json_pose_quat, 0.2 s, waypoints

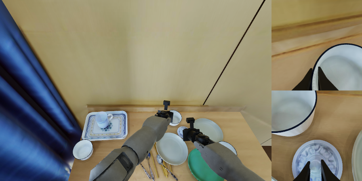R 576 -263 41, 68 6 -73, 8 -100 -1, 16. L 699 -157 47, 61 -33 -73, -31 -94 17, 9. Base. Camera 157 60 878, 69 1 -73, 0 -100 -1
{"right": {"position": [0.576, -0.263, 0.041], "rotation": [0.020, -0.931, -0.036, -0.364], "gripper": 0.016}, "left": {"position": [0.699, -0.157, 0.047], "rotation": [0.134, 0.922, -0.116, 0.346], "gripper": 0.009}, "base": [0.000, 0.000, 0.000]}

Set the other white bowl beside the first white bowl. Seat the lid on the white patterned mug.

{"right": {"position": [0.571, -0.261, 0.043], "rotation": [0.015, -0.933, -0.039, -0.357], "gripper": 0.000}, "left": {"position": [0.693, -0.160, 0.057], "rotation": [0.130, 0.923, -0.122, 0.342], "gripper": 0.000}}
